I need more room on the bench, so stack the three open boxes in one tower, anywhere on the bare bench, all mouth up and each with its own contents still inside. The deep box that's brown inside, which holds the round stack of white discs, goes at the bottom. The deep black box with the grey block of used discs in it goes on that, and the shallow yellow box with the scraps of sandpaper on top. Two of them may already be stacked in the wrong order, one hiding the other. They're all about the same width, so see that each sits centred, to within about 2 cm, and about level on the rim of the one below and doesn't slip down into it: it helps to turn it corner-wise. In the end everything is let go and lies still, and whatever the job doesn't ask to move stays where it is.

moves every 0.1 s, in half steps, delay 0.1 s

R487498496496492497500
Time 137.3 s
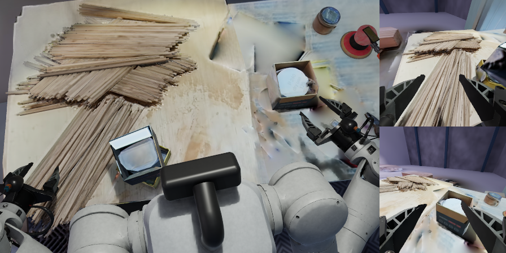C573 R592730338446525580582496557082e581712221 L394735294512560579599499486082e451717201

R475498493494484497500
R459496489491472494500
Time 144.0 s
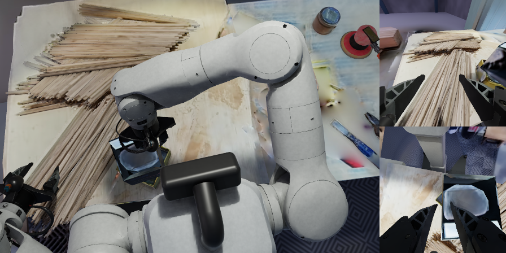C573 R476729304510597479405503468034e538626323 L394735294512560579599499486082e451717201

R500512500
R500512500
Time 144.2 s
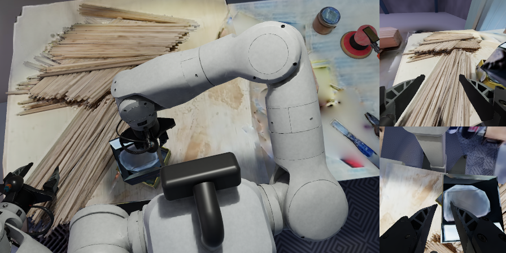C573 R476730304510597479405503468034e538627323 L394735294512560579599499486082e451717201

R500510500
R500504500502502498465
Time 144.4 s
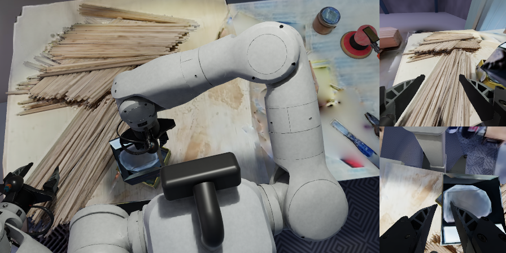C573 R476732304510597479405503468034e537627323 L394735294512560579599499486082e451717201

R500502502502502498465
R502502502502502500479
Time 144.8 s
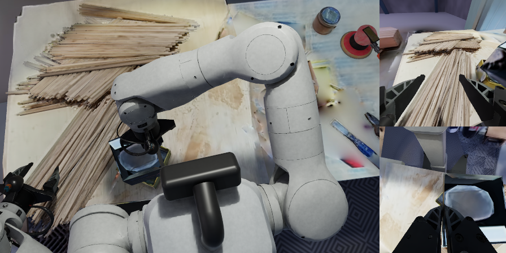C573 R476732304511597479405504468002e537627323 L394735294512560579599499486082e451717201

hold
hold
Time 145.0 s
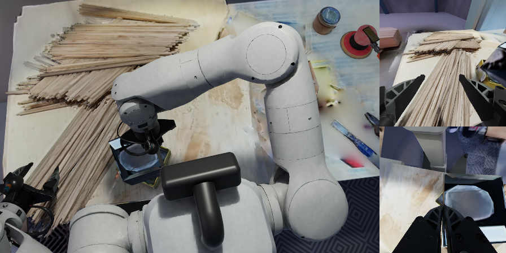C573 R476732304511597479405504469002e537627323 L394735294512560579599499486082e451717201

hold
hold
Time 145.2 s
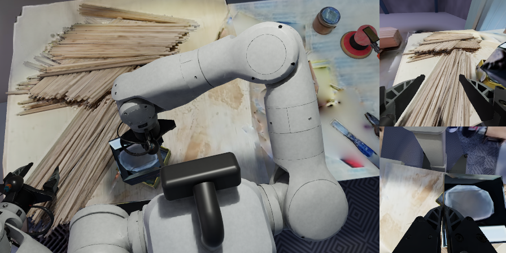C573 R476732304511597480405504469002e537627323 L394735294512560579599499486082e451717201

hold
R498484502
R498470502
R498444502
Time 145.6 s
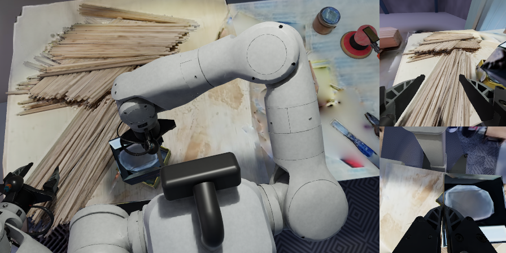C573 R476731304511597480405504469002e538626323 L394735294512560579599499486082e451717201

R498428500
R498452500
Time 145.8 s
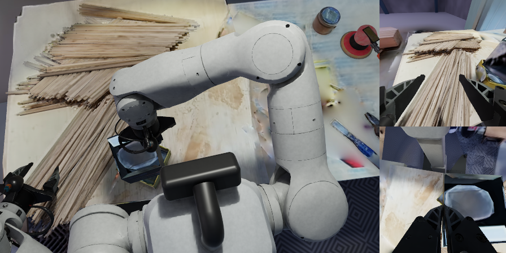C573 R476725304511597480405504470002e539624322 L394735294512560579599499486082e451717201

R498482498
R501496496
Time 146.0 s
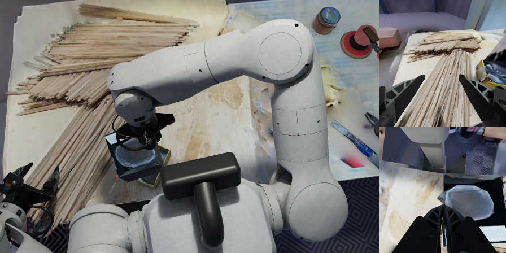C573 R476721305510598480405504470002e540622321 L394735294512560579599499486082e451717201

R500496498
R500496498
R500496498
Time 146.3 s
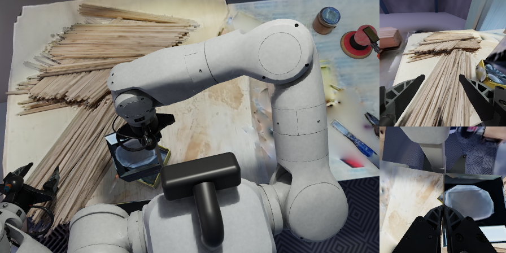C573 R476721304510597480405504470002e540622321 L394735294512560579599499486082e451717201

hold
hold
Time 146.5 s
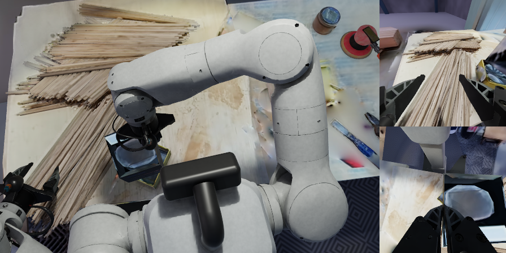C573 R476721304510597480405504470002e541622321 L394735294512560579599499486082e451717201

hold
hold
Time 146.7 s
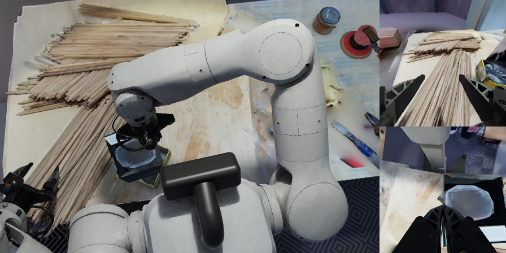C573 R476721304510597480405504469002e541622321 L394735294512560579599499486082e451717201

R523498508500506500498
R546496516500512500498
R560494527500518500498
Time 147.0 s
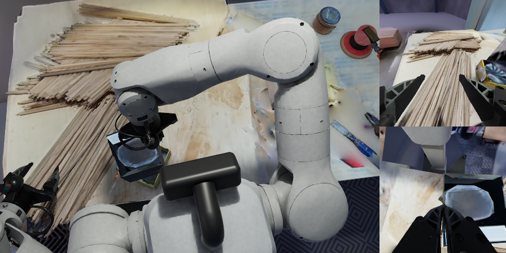C573 R479720305510597479404503471002e544621321 L394735294512560579599499486082e451717201

R564494530500522500498
R562496527500520500498
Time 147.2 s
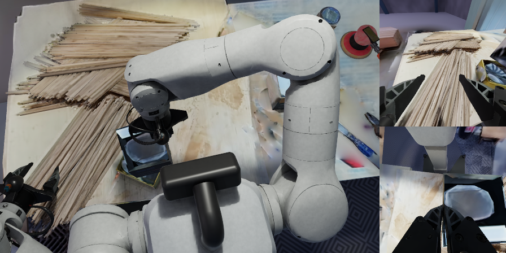C573 R485719308508597478403503477002e551620322 L394735294512560579599499486082e451717201

R564496526502520502498
R566496528502520502498
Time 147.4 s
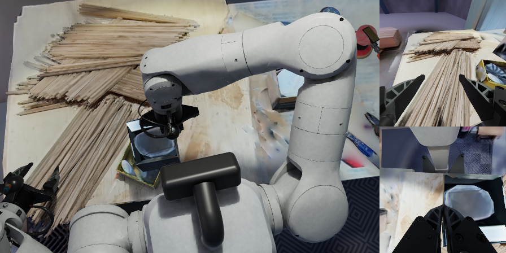C573 R492719310506597477401503484002e558619321 L394735294512560579599499486082e451717201

R568494531500522500498
R566496530500522500498
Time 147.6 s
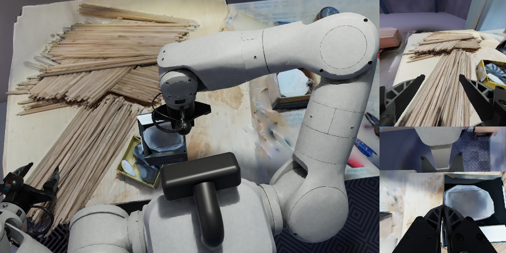C573 R498718313504597477400502490002e567619320 L394735294512560579599499486082e451717201

R568496531502520500498
R568494529502520500498
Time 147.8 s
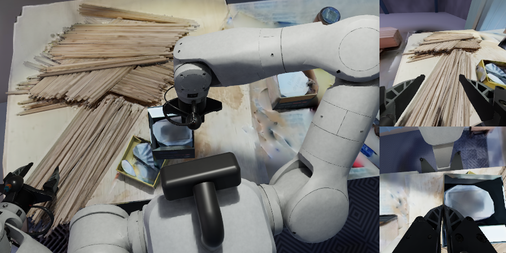C573 R505717316502597476400501497002e574619318 L394735294512560579599499486082e451717201

R568494529500522500498
R568494529500522500498
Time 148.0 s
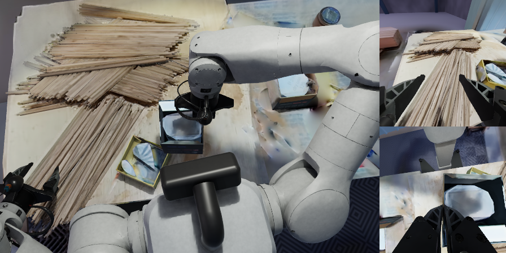C573 R512717318500597476400501504002e582620316 L394735294512560579599499486082e451717201

R568496529502520500498
R568494527502518500498
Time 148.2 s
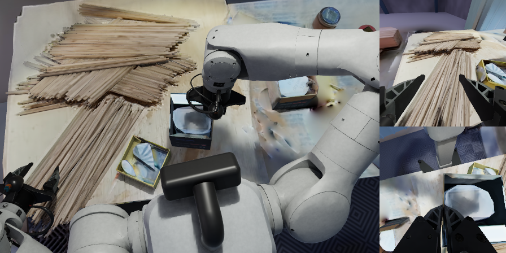C573 R519716321498597477401501512002e589621313 L394735294512560579599499486082e451717201

R568494527500518500498
R566494528500520502498
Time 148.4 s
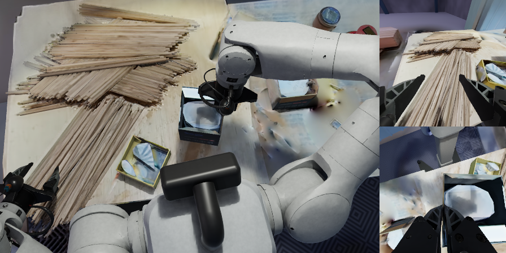C573 R526715324496597477402501518002e596623309 L394735294512560579599499486082e451717201

R566494528500520502498
R566494528500520502498
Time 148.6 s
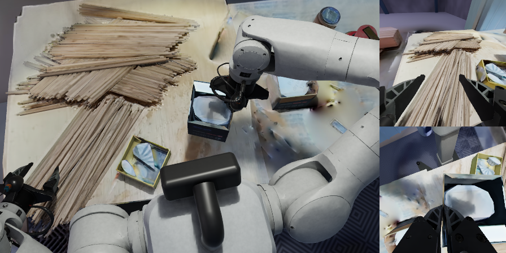C573 R534714327494597477404500527002e603626304 L394735294512560579599499486082e451717201

R566494530500520500498
R566494530502520500498e534508459
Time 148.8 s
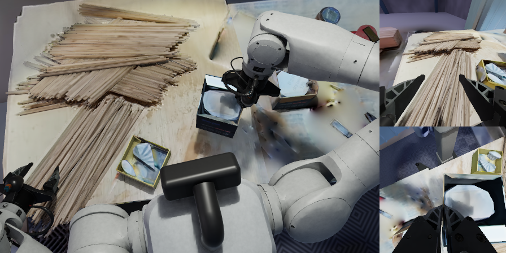C573 R541714330492597477406500533002e608628300 L394735294512560579599499486082e451717201

R566492530502520502498e530504459
R566492530502520502498
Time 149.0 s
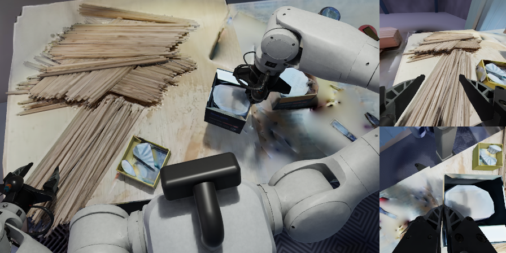C573 R547713333490597478408499539002e611629296 L394735294512560579599499486082e451717201

R568494529500520500498
R568494529500520500498
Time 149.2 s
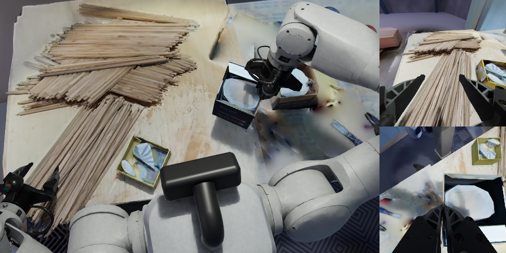C573 R553712335488597479410499544002e614631293 L394735294512560579599499486082e451717201

R566494530502520502498e518504469
R566496530502520502498e514498470
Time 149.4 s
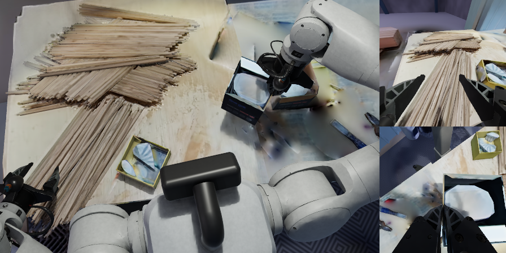C573 R559712338487597480413499550002e616633290 L394735294512560579599499486082e451717201

R570496531502520500498
R568498529502520500498
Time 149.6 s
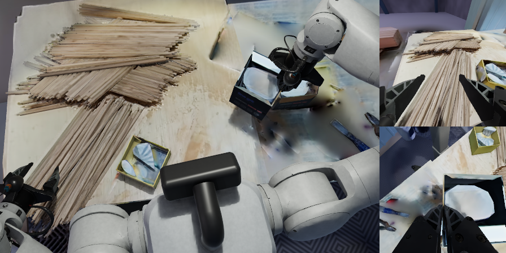C573 R566711341485597481417498556002e618634287 L394735294512560579599499486082e451717201

R568500529502520500498e507500483
R568498531502520502498e501486486
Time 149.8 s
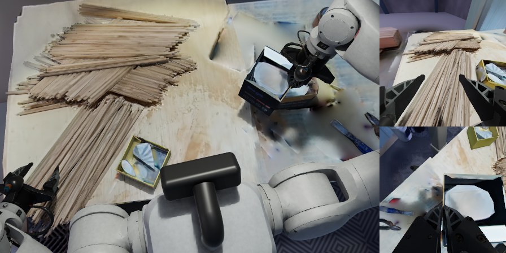C573 R573711343483597483421497561002e619636285 L394735294512560579599499486082e451717201

R570496531500522500498
R570498531500522500498
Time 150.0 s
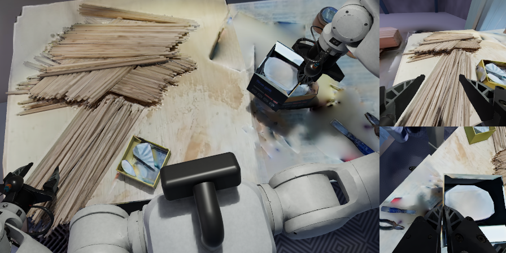C573 R581711347481597485427497568002e620635284 L394735294512560579599499486082e451717201

R570500529500520500498
R566500526502520500498e492476501
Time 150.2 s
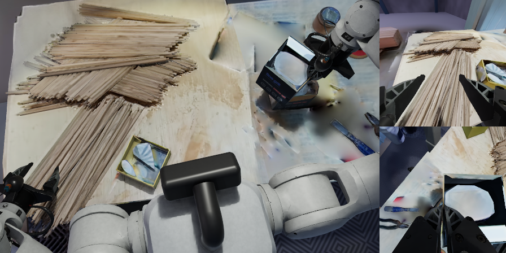C573 R586711349480597485431496572002e620635284 L394735294512560579599499486082e451717201

R540498515502512500498e483460503
R535512510500508498498
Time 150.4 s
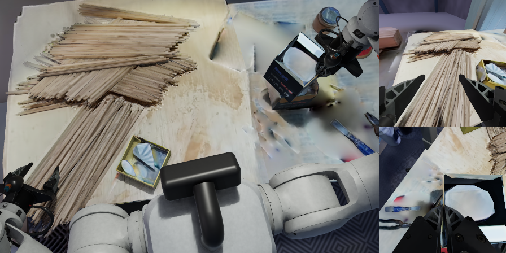C573 R592711352478597487435495576002e619633283 L394735294512560579599499486082e451717201

R530526512500508500498
R531530510498510500498e487486514
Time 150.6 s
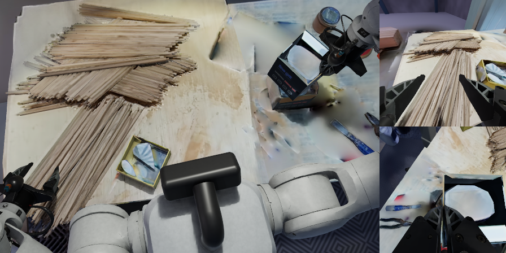C573 R596713353478597488437495578002e618631284 L394735294512560579599499486082e451717201

R523524508500508500498e483474517
R523518506
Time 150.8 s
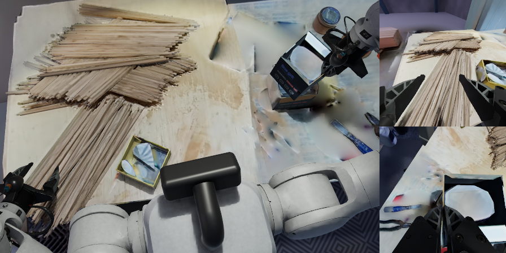C573 R597715354477597489439495579002e618631285 L394735294512560579599499486082e451717201

R516512503
R508510501
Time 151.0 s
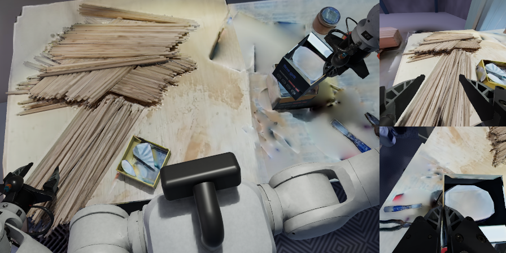C573 R599717354477597489440495580002e617630286 L394735294512560579599499486082e451717201

R502512502e488482510
R502514500e486480512
